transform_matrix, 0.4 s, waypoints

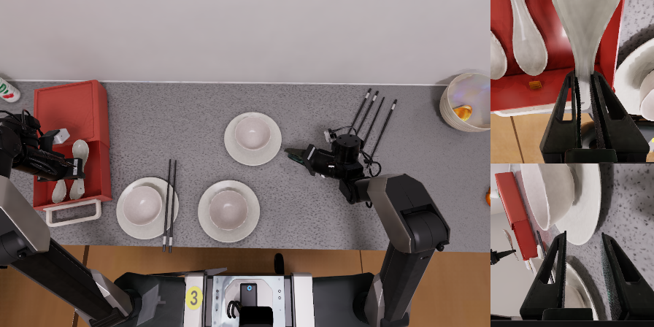R 412 -127 62, 43 76 -48, -24 -42 -88, 27. L 326 460 112, 1 -10 -99, 12 -99 10, 14. Camera 151 11 843, 28 0 -96, 1 -100 1
right matrix: 0.870 -0.235 0.433 0.412 -0.493 -0.420 0.762 -0.127 0.003 -0.876 -0.482 0.062; gripper: 0.027
left matrix: 0.992 0.123 0.014 0.326 0.124 -0.987 -0.102 0.460 0.001 0.102 -0.995 0.112; gripper: 0.014

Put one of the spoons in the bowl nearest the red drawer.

right matrix: 0.873 -0.236 0.428 0.427 -0.488 -0.422 0.764 -0.107 0.001 -0.876 -0.483 0.032; gripper: 0.028
left matrix: 0.991 -0.112 -0.075 0.296 -0.115 -0.993 -0.028 0.430 -0.071 0.036 -0.997 0.142; gripper: 0.000
